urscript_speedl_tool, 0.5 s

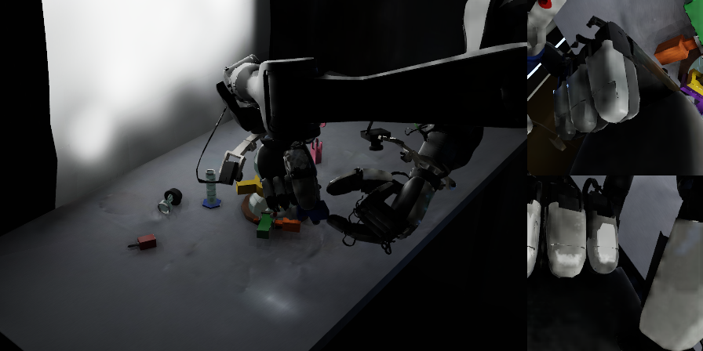R 114 589 905, -84 45 31, 5 -51 86, 35, tips 43 104 69, 46 43 75, 27 74 5, 40 74 -9, 51 73 -27. L 78 608 918, 72 13 -68, 25 86 44, 34, tips 35 -103 70, 35 -42 72, 12 -75 5, 24 -76 -10, 38 -77 -26. Camera 737, 0 51 86, 100 0 0

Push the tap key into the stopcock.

speedl(in_tool([-0.004, 0.000, 0.042, -0.05, -0.03, 0.01]), a=5) # right
rq_move(171) # right
set_thumb([0.000, 0.000, 0.000]) # right
set_index([0.000, 0.000, 0.000]) # right
set_middle([0.000, 0.000, 0.000]) # right
set_ring([0.000, 0.000, 0.000]) # right
set_little([0.000, 0.000, 0.000]) # right
speedl(in_tool([0.000, 0.000, 0.000, 0.00, 0.00, 0.00]), a=5) # left
rq_move(255) # left
set_thumb([0.000, 0.000, 0.000]) # left
set_index([0.000, 0.000, 0.000]) # left
set_middle([0.000, 0.000, 0.000]) # left
set_ring([0.000, 0.000, 0.000]) # left
set_little([0.000, 0.000, 0.000]) # left
